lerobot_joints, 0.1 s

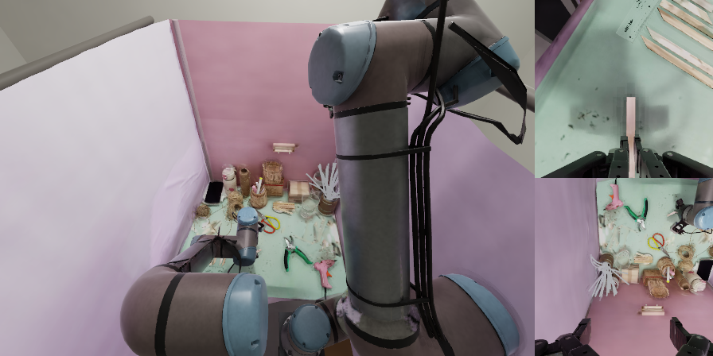R joints -73 -77 -48 -120 81 18, 370 -237 720, 46 -2 -89, 3 100 -1, 88. L joints -90 -83 -146 -41 91 64, 309 39 38, 0 0 -100, 89 45 0, 9. Camera -127 -34 987, 70 0 -71, 2 -100 1
{"right_j1.pos": -72.5, "right_j2.pos": -76.9, "right_j3.pos": -47.6, "right_j4.pos": -119.7, "right_j5.pos": 81.0, "right_j6.pos": 17.6, "right_grip.pos": 100, "left_j1.pos": -89.7, "left_j2.pos": -83.5, "left_j3.pos": -145.6, "left_j4.pos": -40.9, "left_j5.pos": 90.6, "left_j6.pos": 63.9, "left_grip.pos": 10}

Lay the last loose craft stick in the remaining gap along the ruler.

{"right_j1.pos": -72.5, "right_j2.pos": -76.9, "right_j3.pos": -47.6, "right_j4.pos": -119.7, "right_j5.pos": 81.0, "right_j6.pos": 17.6, "right_grip.pos": 100, "left_j1.pos": -71.4, "left_j2.pos": -81.3, "left_j3.pos": -147.2, "left_j4.pos": -41.7, "left_j5.pos": 90.6, "left_j6.pos": 44.6, "left_grip.pos": 0}
